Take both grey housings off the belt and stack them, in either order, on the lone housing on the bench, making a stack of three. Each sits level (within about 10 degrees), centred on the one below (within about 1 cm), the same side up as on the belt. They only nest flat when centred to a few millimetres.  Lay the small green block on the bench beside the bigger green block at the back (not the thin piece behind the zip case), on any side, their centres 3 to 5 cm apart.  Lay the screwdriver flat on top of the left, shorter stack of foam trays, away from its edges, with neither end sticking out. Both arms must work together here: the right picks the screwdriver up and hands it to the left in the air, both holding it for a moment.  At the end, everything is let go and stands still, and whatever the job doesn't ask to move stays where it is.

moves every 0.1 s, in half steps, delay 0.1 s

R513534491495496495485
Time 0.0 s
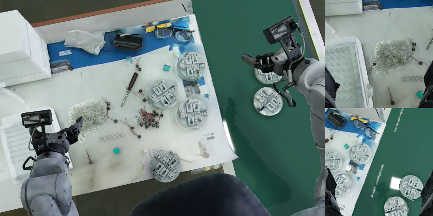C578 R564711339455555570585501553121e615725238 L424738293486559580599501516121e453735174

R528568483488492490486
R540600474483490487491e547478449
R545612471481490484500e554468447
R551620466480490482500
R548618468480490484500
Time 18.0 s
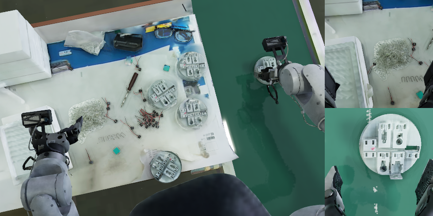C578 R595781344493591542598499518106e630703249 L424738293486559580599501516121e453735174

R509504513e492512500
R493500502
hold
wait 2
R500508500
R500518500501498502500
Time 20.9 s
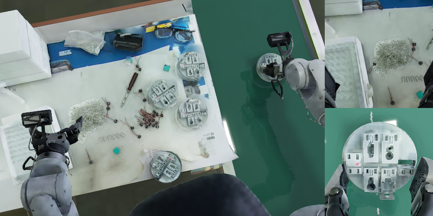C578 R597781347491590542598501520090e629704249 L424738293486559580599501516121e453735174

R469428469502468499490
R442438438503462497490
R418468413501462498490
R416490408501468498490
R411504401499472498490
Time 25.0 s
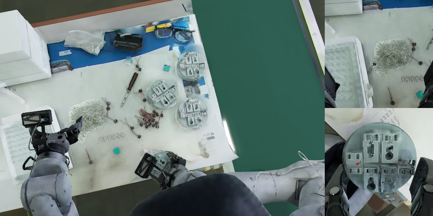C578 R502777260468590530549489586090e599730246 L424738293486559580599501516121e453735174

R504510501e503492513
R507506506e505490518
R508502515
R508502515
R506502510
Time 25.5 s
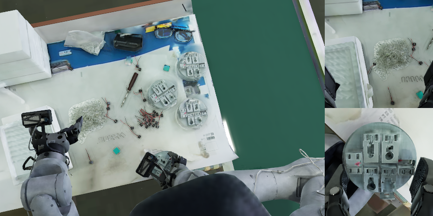C578 R503778260468590529549489587090e600729248 L424738293486559580599501516121e453735174

R504504507498500501490
R501508504493500504490
R503512505488500505490e518488509
R504514501486500506490e521486508
R506508508495500505490
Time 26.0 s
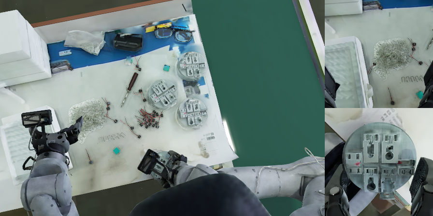C578 R503780260464591523549497587090e602728248 L424738293486559580599501516121e453735174

R506504508
R504502501
R500500500
hold
hold
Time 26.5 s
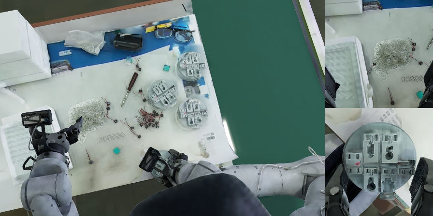C578 R503780261463590522549499587090e604727249 L424738293486559580599501516121e453735174

hold
hold
R500500500500500500518
R500500500500500500518
R500500500500500500515
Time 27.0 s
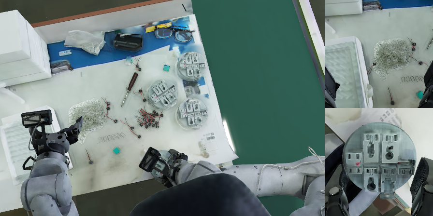C578 R503780261463590522549499587097e604727249 L424738293486559580599501516121e453735174

hold
hold
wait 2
R500474500
R500450500
R463438515501508502460
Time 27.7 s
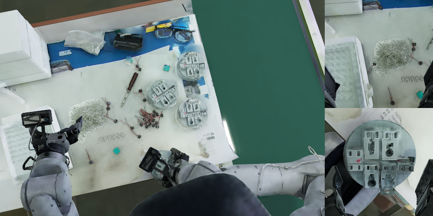C578 R503778261464591521549499587106e602727250 L424738293486559580599501516121e453735174

R430444526501518502460
R398466532501524504460
R387492535499526502460e371508531
R383506534498528499471e368492536
R384504536500528500485
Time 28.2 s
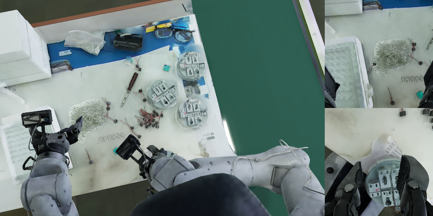C578 R485771268469591527566500576043e580730255 L424738293486559580599501516121e453735174

R391522534500520500500
R398542530500512500500
R426552519498506499500e428514445
R450550507e449516444
R476532496
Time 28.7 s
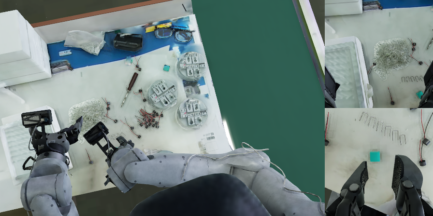C578 R461779276473591532575499567034e556729254 L424738293486559580599501516121e453735174

R493512494
hold
hold
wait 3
R499510502500498500495
R497522503501496498495
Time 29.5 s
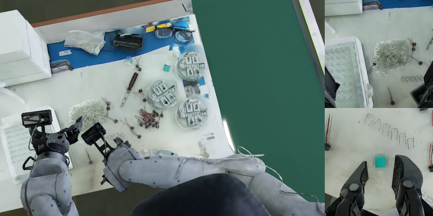C578 R459782276473591531575500566033e554730250 L424738293486559580599501516121e453735174

R499532502
R501532498
R503528497e500512471
R502524499e500512471
R499516496
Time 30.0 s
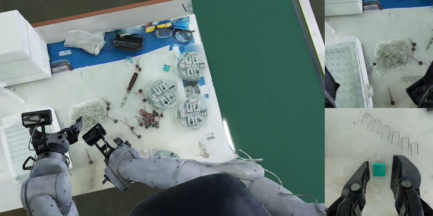C578 R459789276473591531574499568030e553731246 L424738293486559580599501516121e453735174

R501510498
R500504500499500502470
R500502500500500500470
R502500501500500500483
R502500501500500500483
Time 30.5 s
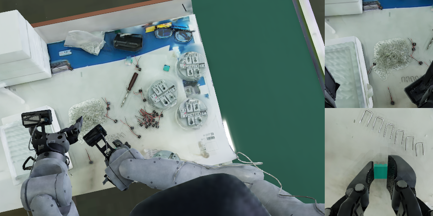C578 R459791276472591530574500568018e553732244 L424738293486559580599501516121e453735174

R502500501500500500483
R502490501
R502478501
R499462504
R496452505e497498503
R496468505e497500497
R496488501
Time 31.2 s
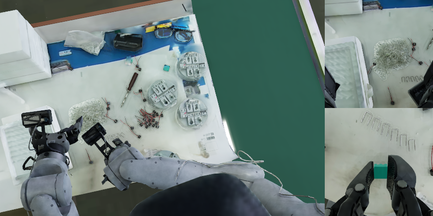C578 R459784276473591530574499568018e553731246 L424738293486559580599501516121e453735174

hold
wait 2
R514492531500508500490
R530484564502516501490
R544474602502524501490
R552472618502528501490
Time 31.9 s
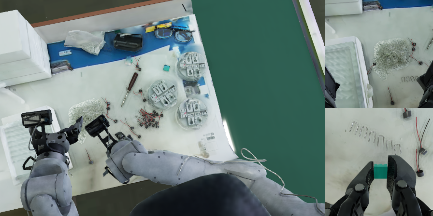C578 R463782284475591532578500562018e554731248 L424738293486559580599501516121e453735174

R554468627502530501490
R557470624501530498490e501486527
R555472623502528499490e495484526
R552474618499528502490
R554484621500526500490
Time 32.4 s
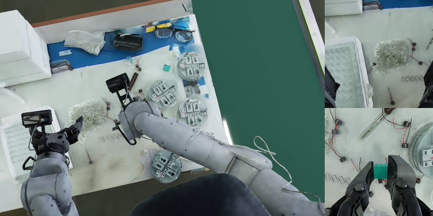C578 R477775313484591537591500541018e556727256 L424738293486559580599501516121e453735174

R556494628502522499490
R556518621502516501490
R555532617500512500490
R547540592499508498490
R534536572
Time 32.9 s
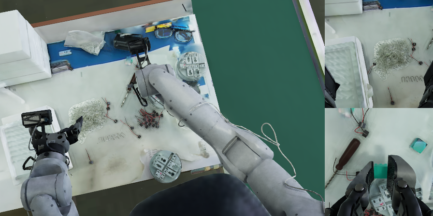C578 R490779343489591540596499527018e554720264 L424738293486559580599501516121e453735174

R515518535
R506504510
R496496501
R498498501
hold
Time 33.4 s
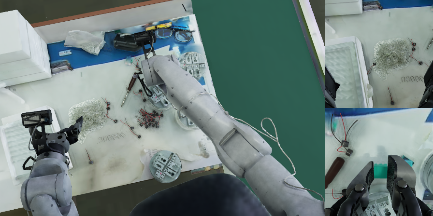C578 R493782349490591540596499526018e551717267 L424738293486559580599501516121e453735174

hold
R498496501
R498496501
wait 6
R499510502
R501520504499500502490
R502526501
R502524499
R501520498
R501514498
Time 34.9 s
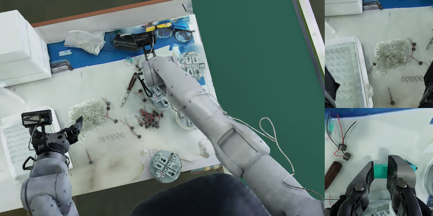C578 R493786350489591540596500526018e550716267 L424738293486559580599501516121e453735174

R502512501
R500512500
R502514501
R500512500
R502508499
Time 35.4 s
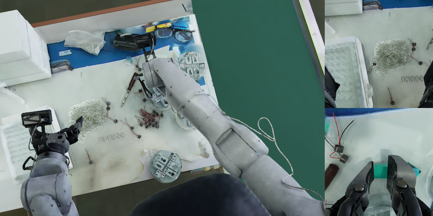C578 R493789350489591540596500526018e549716267 L424738293486559580599501516121e453735174

R501504498500500500514
R502504501500500500508
R502504499500500500505
R502504499
R502504499
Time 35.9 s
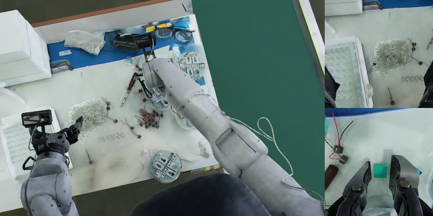C578 R492789350489591540596500526025e549716267 L424738293486559580599501516121e453735174

R502504499
R502504499
R504504499
R504504499
R502504499
R502504499
R502504499
R504504499
R504504499
R502504499
R502504499
R502504499
R502504499
R502504499
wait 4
R502474501
R502450499
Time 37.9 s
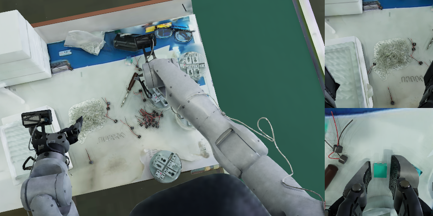C578 R493789349489591540597500526025e549716267 L424738293486559580599501516121e453735174

R488432490497506503493
R478430475492514508493
R457456455484526514495
R442484440478536519500
R432502425473538522500
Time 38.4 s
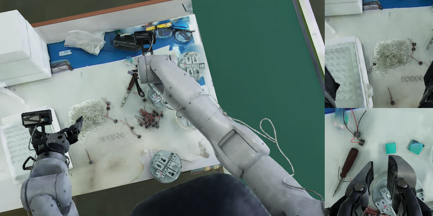C578 R488777342489594533599508510018e549716266 L424738293486559580599501516121e453735174

R432508423473536522500
R433514419473536522500
R432516417474536520500
R441524428484522514500
R440532431489512511500
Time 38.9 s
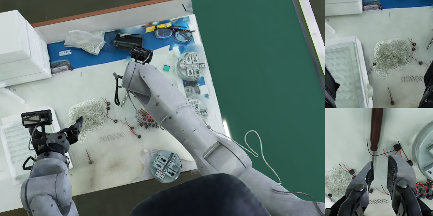C578 R473780325481597518594523475018e538717257 L424738293486559580599501516121e453735174

R469524460495504505500
R486508482
hold
hold
hold
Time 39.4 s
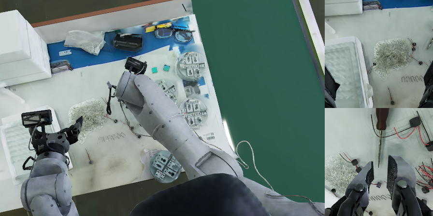C578 R468784318478596515592525471018e533718251 L424738293486559580599501516121e453735174

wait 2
R498502501500500500494
R495506503500500500494
R495510503
R496506501
R498506501
R496508501
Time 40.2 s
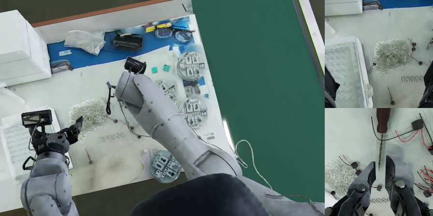C578 R467786318478596515592525471013e532716251 L424738293486559580599501516121e453735174

R498512501
R498508501
R498506501
R496508501
R496510501
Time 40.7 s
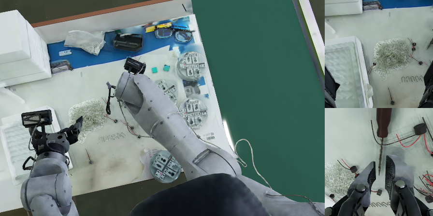C578 R467788319478596515592525471013e532715252 L424738293486559580599501516121e453735174

R496510501
R498510501
R498506499
R498504499
R496504501
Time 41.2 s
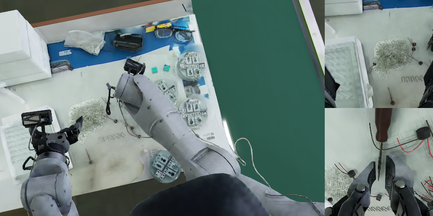C578 R466791319478596515592525471013e531714253 L424738293486559580599501516121e453735174

R498504501
R500506500
R500500500
R500500500
hold
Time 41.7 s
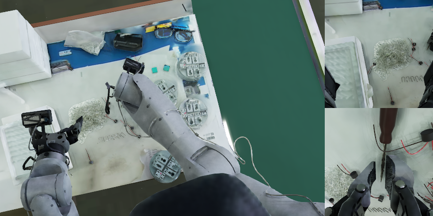C578 R465791320478596515592526471012e530713254 L424738293486559580599501516121e453735174

hold
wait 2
R502502499
R504502499
R504502499502500501495
R506502500502500501495
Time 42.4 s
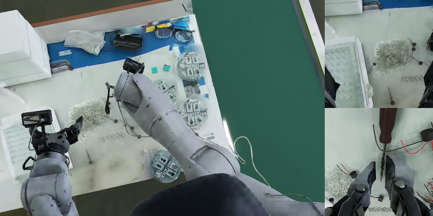C578 R466791320478596515592526471011e530713254 L424738293486559580599501516121e453735174

R504502499500500500490
R502502501500500500494
hold
hold
hold
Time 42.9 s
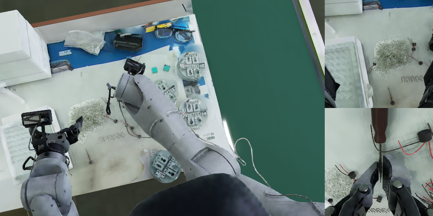C578 R466791319478596516592526471004e531714253 L424738293486559580599501516121e453735174

R500496500
R500492500
R502484501
R502478501
R501468502
R499462502
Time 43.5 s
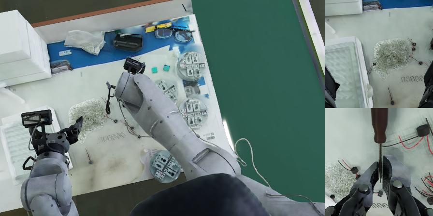C578 R466788319478596515592526471004e531715252 L424738293486559580599501516121e453735174

R499474504
R499492502
hold
hold
hold
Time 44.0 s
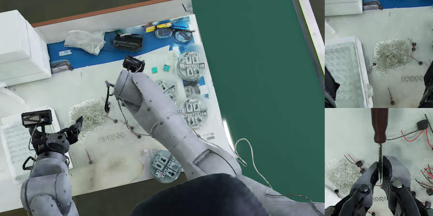C578 R466784319478596516592526471004e532716251 L424738293486559580599501516121e452735175

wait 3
R498482499504494514496 L523504523497506489460
R496466499509486527496 L543508545491512479460
R501458498515482537496 L557504564490516475460
R500456494515480542496 L560502569491518473460
R500454492517480542496 L562504569490518470460
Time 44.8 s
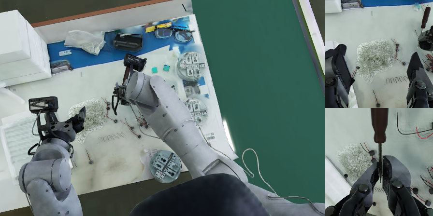C578 R464776319456588519587547485004e539724246 L433740301502565576599487508070e451735186

R502452494517480542496 L560506569490518470474e474484580
R504452495515480544496e554532484 L560504569490518470490e468478576
R503452497515480544496e555526495 L555508565489518474500
R508456500518478540496 L558506566489516472500
R505454497516478540496 L562506567487518472500
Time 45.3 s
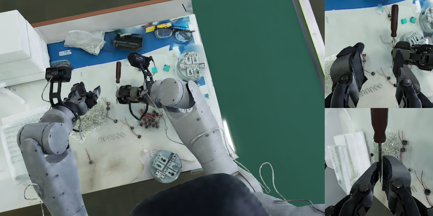C578 R462762317421559517561579511004e550733239 L448742318532567567592461496037e447730205

R504458499513482537496 L559504564489518472500e476460572
R502464499510486532496 L554502561490516475500e471458567
R502486501506492516496e516502509 L524506534493508488500
Re514502508 L505500512
hold
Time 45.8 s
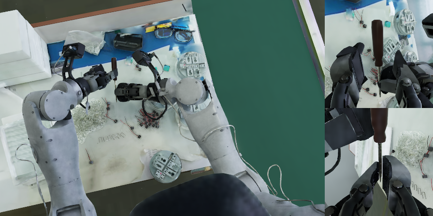C578 R462754316407535510537590525004e554734239 L460744330552564557582443489037e444723220

hold
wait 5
L504506507502500501494
L506514516502498501494
L510516515
L511514511e488494505
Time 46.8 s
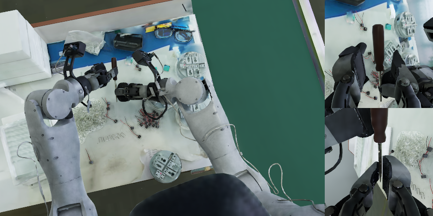C578 R462754317407535510537589526004e555734240 L460745333552563558582443489032e444722221

L512510510e485494502
L503512505
L505510505
L506510508
L507508506
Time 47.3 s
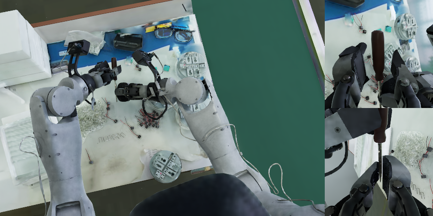C578 R462754317407535510537589526004e555734240 L462748335552563558582443489031e443721222

L505504504
L503504503e487496501
L504502501500502500469e487496501
L496504499499500502469
L498502499499500502482
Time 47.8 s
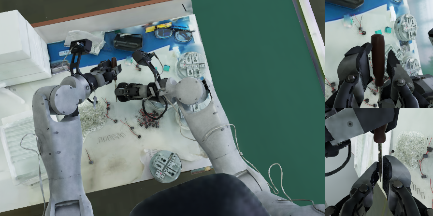C578 R462754317407535510537589526004e555734240 L463749336552563558581443489017e442721222

L502500499500500500487
L502500499500500500487
L502500499500500500487
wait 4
R500500500498500499526
R500500500498500499526
R500498500499500502520
R500498500499500502505
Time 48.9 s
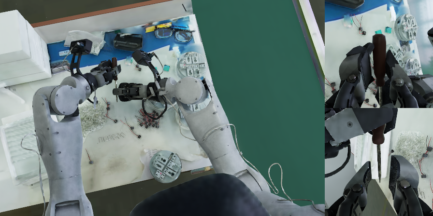C578 R462754317407536510537589525027e555734240 L463749336552563558582443489015e442721222

hold
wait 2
R528488495 L471490484
R560476492 L445478466
R603474504501504488500 L408468450499498504490
R625476512503508476500 L393466437498496506490
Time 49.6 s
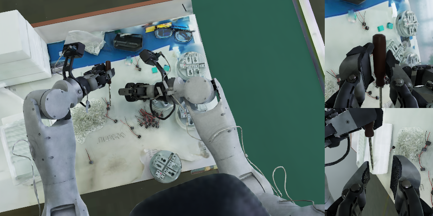C578 R470751316407536509538589524029e559735239 L457746331552564557581443489015e438721219

R635474521504510470500 L382476430494490513490e423498439
R635476523503510466500e608498530 L384492424488486520490e417492433
R636476525504510464500e623488542 L388512417483484531490
R641480524505508460500 L393520416480480534490
R622480524503508466500 L393522416478478535490
